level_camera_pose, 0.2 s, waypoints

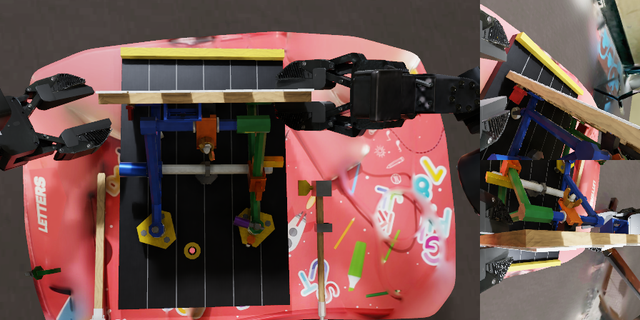R 114 673 183, -72 68 16, -3 -26 97, 15. L -154 765 186, 73 55 41, 49 -1 -87, 45. Camera 858, 8 99 14, 100 -8 0
R528668296428568516497474597015 L461691296573555541549499413045

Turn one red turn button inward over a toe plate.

R529668296428568516497474597000 L464692298573555541549499413045
